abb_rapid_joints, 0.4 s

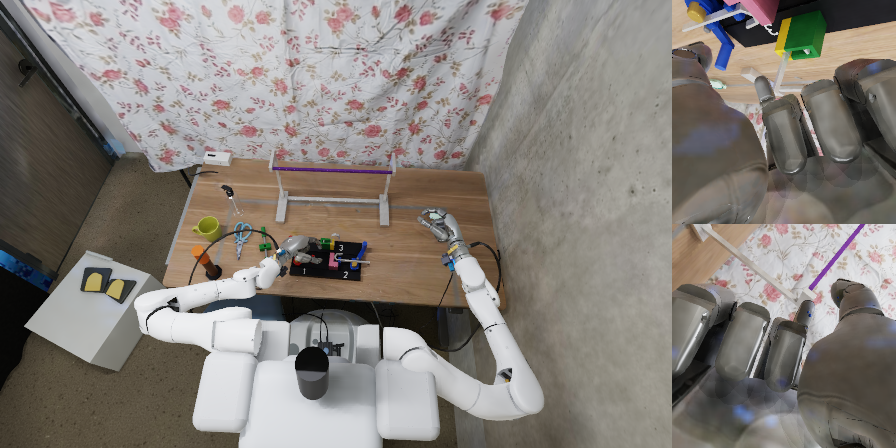R joints -115 -60 45 -126 50 -3 0, 489 -316 349, 42 86 -28, -82 49 30, 21, tips -59 -145 235, -56 -174 235, -29 -143 139, -8 -144 135, 11 -149 126. L joints 31 79 65 -141 -7 27 19, 418 52 145, 0 -57 -82, 99 9 -6, 44, tips -68 141 222, -67 195 223, -33 154 124, -12 156 120, 8 162 113. Camera -193 -43 1420, 51 2 -86, 5 -100 0
T_ROB_R: MoveAbsJ [-115.0,-60.2,45.0,-125.9,50.4,-3.0,-0.3], vmax, fine, tool0;
T_ROB_R: g_MoveTo 21.5;
T_ROB_R: Set_thumb [-59.4,-145.2,235.1];
T_ROB_R: Set_index [-56.2,-173.9,235.1];
T_ROB_R: Set_middle [-28.9,-142.7,138.9];
T_ROB_R: Set_ring [-8.3,-143.7,134.5];
T_ROB_R: Set_little [11.4,-148.9,126.0];
T_ROB_L: MoveAbsJ [31.5,78.8,64.9,-140.5,-7.0,26.6,19.5], vmax, fine, tool0;
T_ROB_L: g_MoveTo 43.6;
T_ROB_L: Set_thumb [-67.5,140.5,221.9];
T_ROB_L: Set_index [-67.0,194.9,223.1];
T_ROB_L: Set_middle [-33.0,153.5,123.6];
T_ROB_L: Set_ring [-11.8,156.0,119.8];
T_ROB_L: Set_little [8.1,161.5,112.5];

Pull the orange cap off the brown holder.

T_ROB_R: g_MoveTo 24.0;
T_ROB_R: Set_index [-56.2,-173.8,235.0];
T_ROB_R: Set_ring [-8.3,-143.8,134.5];
T_ROB_L: MoveAbsJ [54.8,88.7,39.8,-138.1,-12.1,15.1,19.7], vmax, fine, tool0;
T_ROB_L: g_MoveTo 47.1;
T_ROB_L: Set_thumb [-67.1,141.4,221.8];
T_ROB_L: Set_index [-66.9,194.8,223.1];
